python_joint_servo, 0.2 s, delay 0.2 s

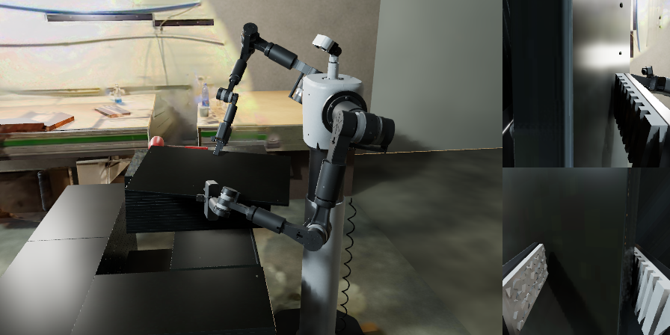R joints 28 64 -49 -105 91 23 91, 470 -272 359, 35 36 -86, -17 -88 -44, 47. L joints -101 -87 118 -96 -77 54 -18, 529 52 287, 18 -97 -15, -8 -16 98, 33. Camera 534 1775 1031, -10 -93 -34, -99 11 0
right.servo_j([0.481, 1.125, -0.858, -1.828, 1.580, 0.396, 1.591])
right.gripper.move(0.047)
left.servo_j([-1.764, -1.513, 2.066, -1.668, -1.345, 0.941, -0.309])
left.gripper.move(0.033)

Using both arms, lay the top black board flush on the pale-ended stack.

right.servo_j([0.492, 1.125, -0.877, -1.823, 1.621, 0.364, 1.556])
right.gripper.move(0.004)
left.servo_j([-1.766, -1.504, 2.082, -1.710, -1.306, 0.933, -0.378])
left.gripper.move(0.000)
